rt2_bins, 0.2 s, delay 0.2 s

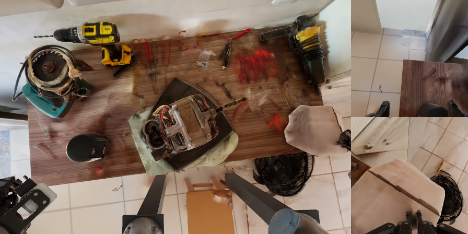R 345 -423 109, 13 -25 -96, -81 -59 4, 9. L 240 530 311, 5 42 -90, 98 14 12, 87. Camera 389 170 745, 10 -1 -99, -3 -100 0

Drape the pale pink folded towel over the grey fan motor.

0 131 121 115 140 136 128 255 128 128 128 128 128 128 0
